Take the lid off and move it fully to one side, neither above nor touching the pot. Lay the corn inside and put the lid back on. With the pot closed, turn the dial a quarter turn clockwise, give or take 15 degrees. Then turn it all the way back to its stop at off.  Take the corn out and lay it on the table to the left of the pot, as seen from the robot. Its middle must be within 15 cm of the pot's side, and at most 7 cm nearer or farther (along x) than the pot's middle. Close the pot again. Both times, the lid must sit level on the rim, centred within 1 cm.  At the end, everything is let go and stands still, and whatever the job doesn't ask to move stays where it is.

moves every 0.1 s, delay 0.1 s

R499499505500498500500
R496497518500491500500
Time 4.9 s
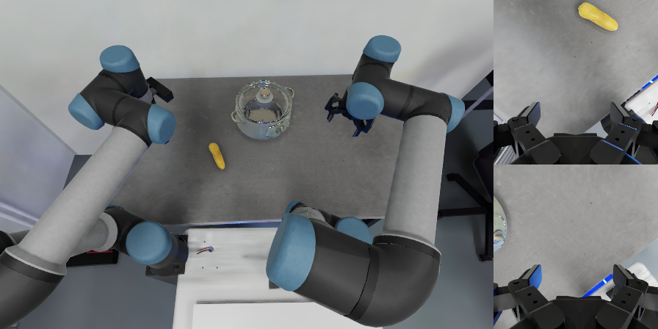C562 R575675375499600499576500435085 L425677370500600499576499435085

R489495539500480500500
R479494564500468500500
R465497589500456500500
R448504610501446500500
R454506590501456500500
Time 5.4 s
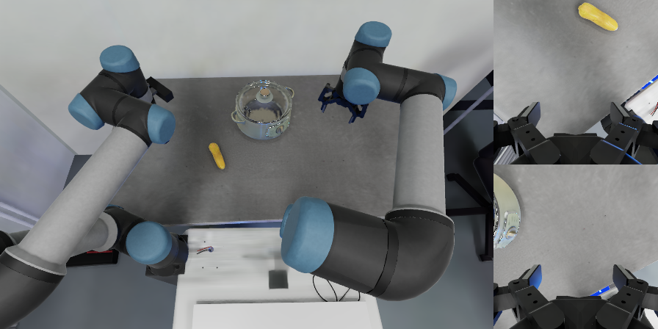C562 R570673391499600499591500459085 L425677370500600499576499435085

R437516599501451500500
R420526603500448500500
R432524581500458500500
R415534585500454500500
R404542581500453500500
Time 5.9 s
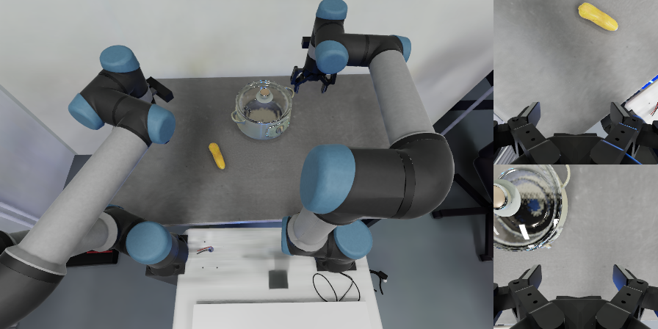C562 R552678417500600500600500504085 L425677370500600499576499435085

R421536562500463500500
R415540557500463500500
R420540547500467500500
R433535536500473500500
R451526524500481500500
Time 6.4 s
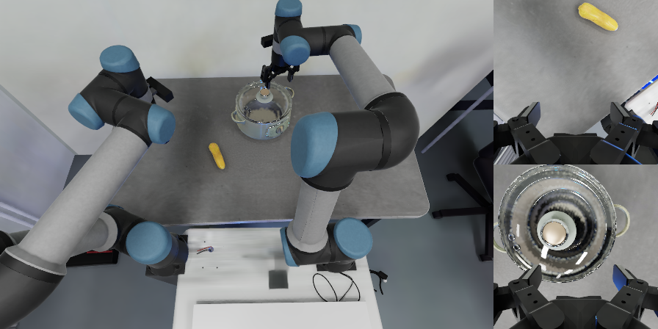C562 R526688436500600500590500543085 L425677370500600499576499435085

R469517514500488500500
R483510507500494500500
R491506503500497500500
R496504501
R498503500
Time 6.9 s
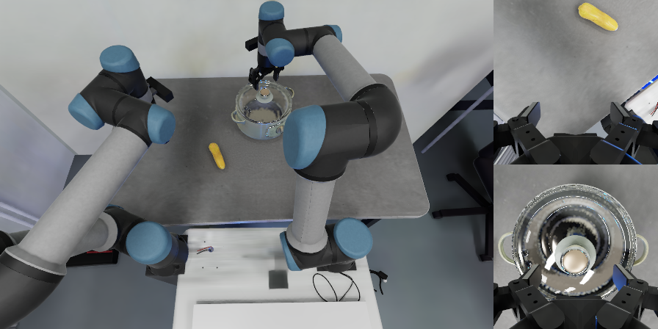C562 R517693441500600500584500554085 L425677370500600499576499435085

R499503500
R499502500
hold
hold
hold
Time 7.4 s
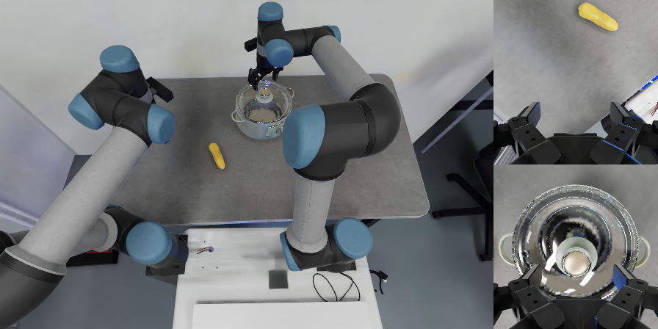C562 R516694441500600500584500555085 L425677370500600499576499435085

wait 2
R500510500
R500529500500501500500
R500539499
R500535499
R500525499
R500515499
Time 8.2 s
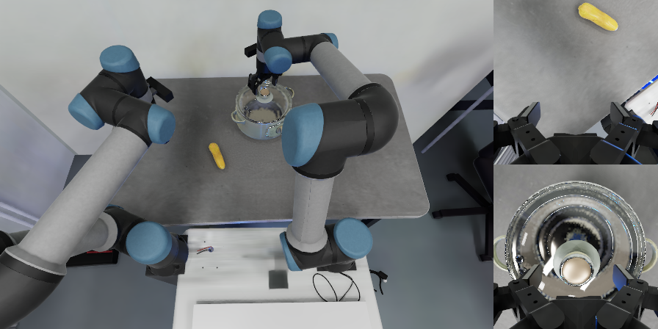C562 R516702441500600500584500554085 L425677370500600499576499435085

R500508499
R500504499
R500503499
R500502499
hold
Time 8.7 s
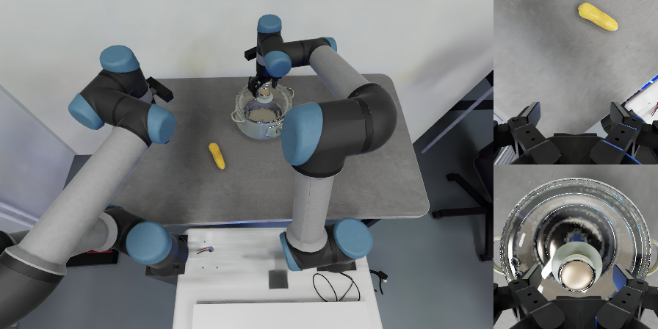C562 R516703441500600500584500554085 L425677370500600499576499435085

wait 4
L501501501
L504504504500497500500
L509509509500493500500
L515515514500489500500
L521522520500484500500
L527529524500480500500
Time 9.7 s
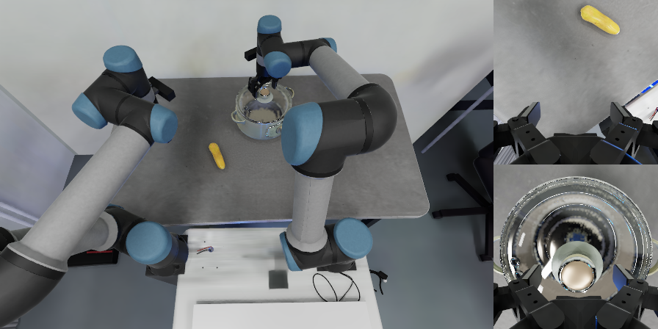C562 R516704440500600500584500554085 L427679372500600499580500440085

L533536527500476500500
L538542529500473500500
L542547529500470500500
L545551529500468500500
L547555527500466500500
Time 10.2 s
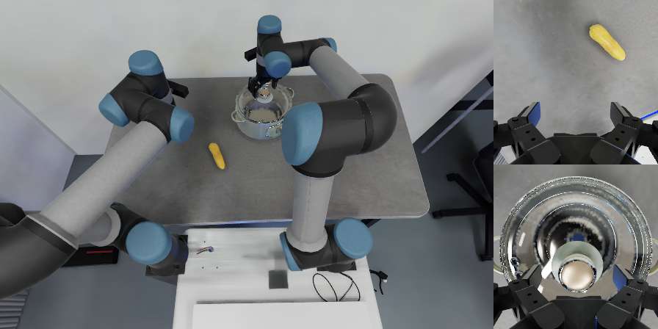C562 R516704440500600500584500554085 L437691381500600499593500463085

L548558525500465500500
L548560521501464500500
L547560518501464501500
L546559514500465501500
L543557510500466500500
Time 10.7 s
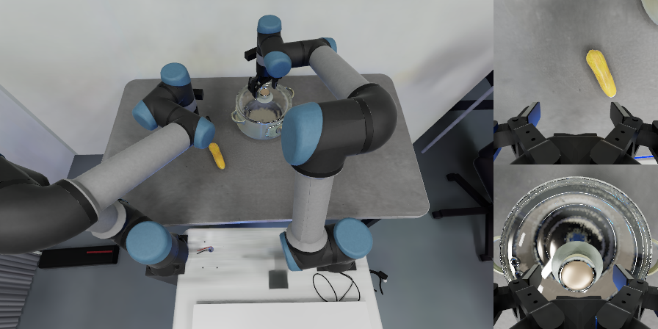C562 R516704440500600500584500554085 L450706388500600500600500496085

L540555507500468500500
L535551504500471500500
L531546502500474500500
L526539500500478500500
L520532499500482500500
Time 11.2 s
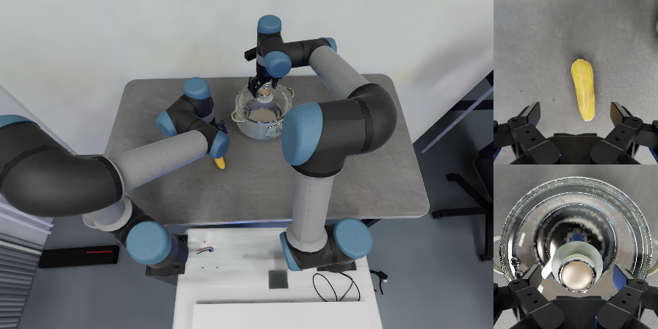C562 R516704440500600500584500554085 L462723391500600500595500531085

L515523499500487500500
L509515499500492500500
L506509499500495500500
L503505499
L502503499
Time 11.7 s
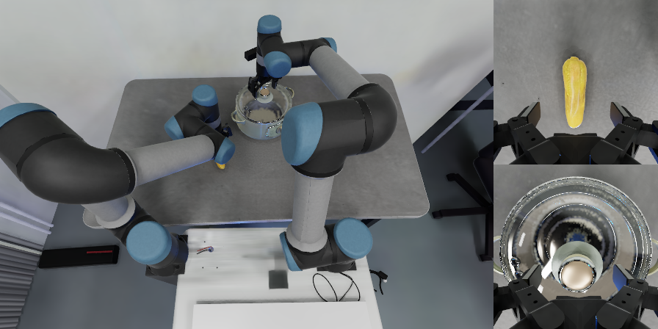C562 R516704440500600500584500554085 L465728391500600500591500541085

L501502499
L501502499
hold
hold
hold
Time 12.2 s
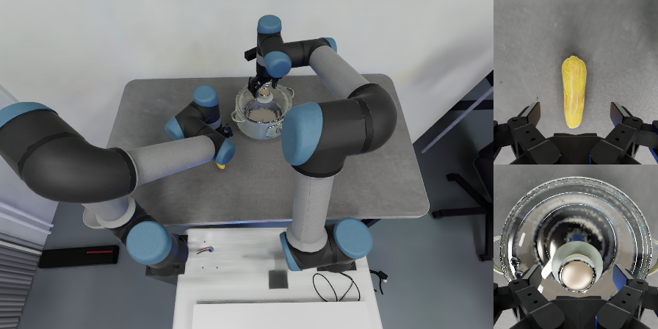C562 R516704440500600500584500554085 L466729391500600500591500542085

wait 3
L500509501
L499531501
L498551500
L497556499500501500500
L497545499
L497530499
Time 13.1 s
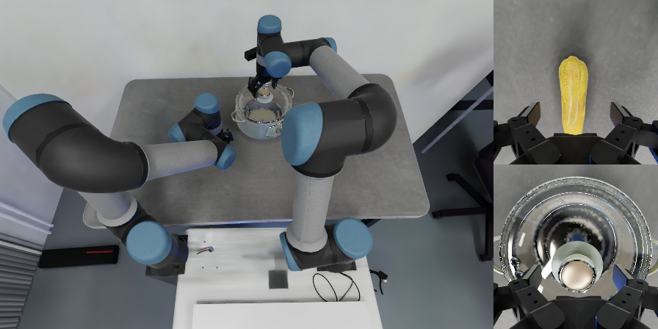C562 R516704440500600500584500554085 L466740391500600500591500541085

L497516499
L498508500
L498503500
hold
L500498500
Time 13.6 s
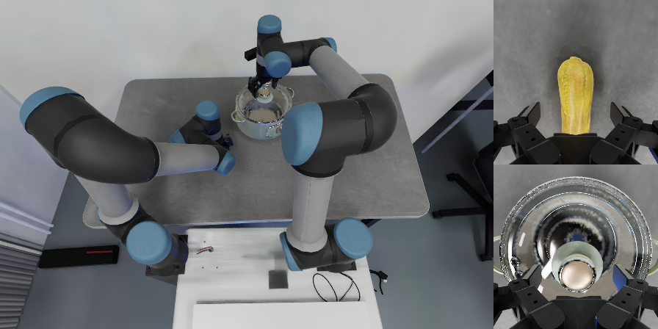C562 R516704440500600500584500554085 L465745391500600500591500541085

L500497500
L501497500
L501497501
L501497501
L501498501
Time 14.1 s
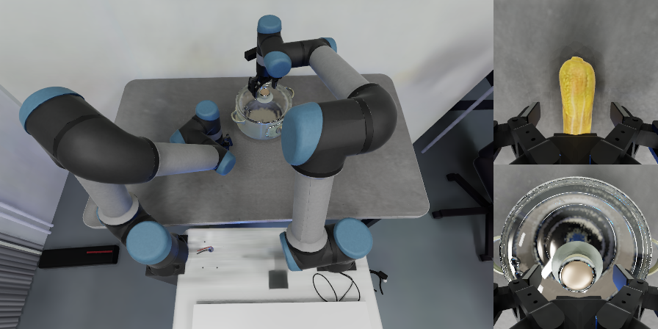C562 R516704440500600500584500554085 L465745390500600500591500541085

L501498501
hold
hold
hold
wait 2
R500500500500501500460 L500501500500500500460
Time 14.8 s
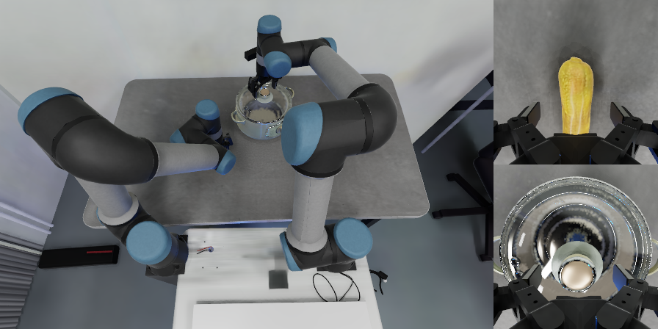C562 R516704440500600500584500554085 L465744391500600500591500541085

R500499500500501500460 L500501500500500500460
R500499500500501500460 L500500500500500500460
hold
R500499500500500500460 L500500500500500500460
R500499500500500500460 L500500500500500500460
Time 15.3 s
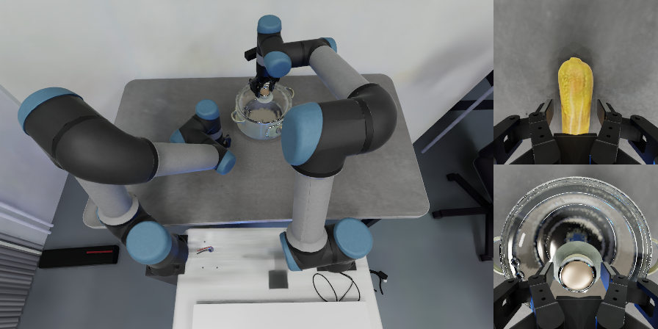C562 R516704440500600500585500553051 L465744391500600500591500541049

R500499500500500500460 L500500500500500500460
R500499500500500500460 L500500500500500500460
R500493500500500500460 L500499500500501500467
R500488500500500500460 L501498500500501500469
R501482500500500500460 L503492502500503500469
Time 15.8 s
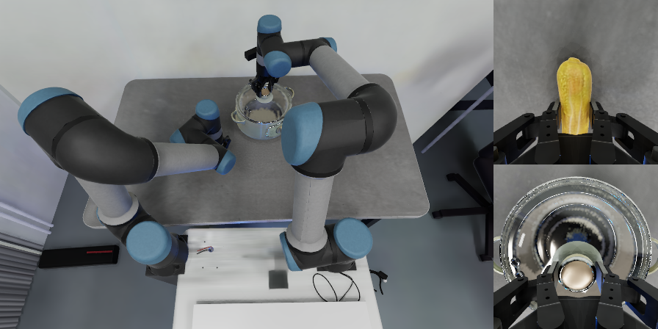C562 R516703440500600500585500553043 L465744391500600500591500541031

R502478501 L505487504500505500469
R508480501 L507483506500506500490
R513483501 L508480507500507500490
R519488501 L509478507500508500490
R522492501 L509477508500509500490
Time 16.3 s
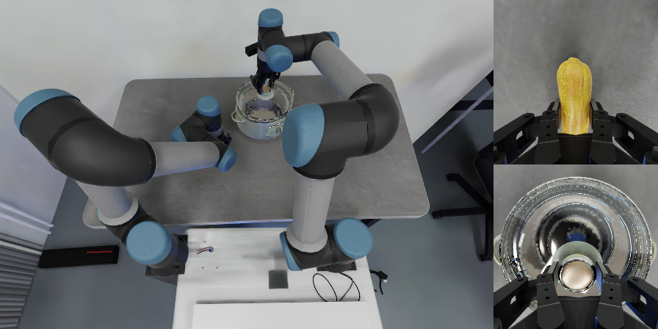C562 R518698440500600500585500553043 L467740392500600500593500536031

R525495501 L509477508500509500490
R526498500 L509477508500509500490
R527499500 L509477508500509500490
R527499500 L509476508500509500490
R527500500 L510476507500509500490
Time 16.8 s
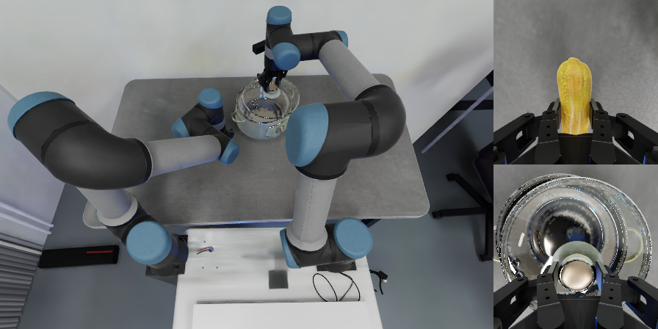C562 R524697441500600500585500553043 L469734395500600500596500528031

R526500500 L510477507500508500490
R526500500 L510477507500508500490
R526500500 L509477507500508500490
R527500500 L509477508501508500490
R527500500 L509477508501509500490
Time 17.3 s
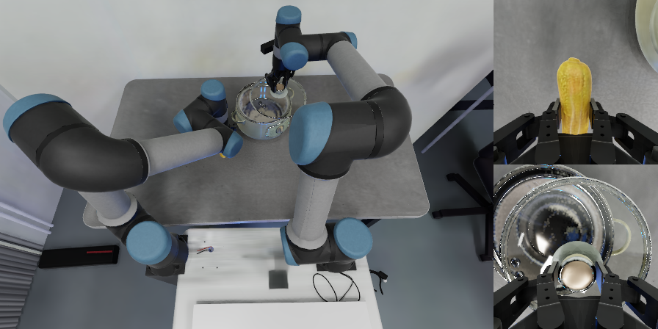C562 R531697441500600500585500553043 L471728397500600499598501520031

R527500500 L509476508501509500490
R527500500 L509476508500509500490
R527500500 L509476508500509500490
R526500500 L509477507500508500490
R526500500 L509477507500508499490
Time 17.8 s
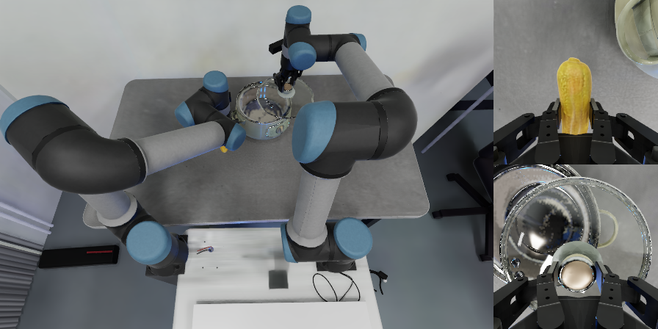C562 R539697441500600500585500553043 L474721399499600500599501511031

R526500500 L509477507500508499490
R527500500 L510477507500509499490
R527500500 L509477508500509500490
R527500500 L510477508500509500490
R526500500 L511478509500509500490
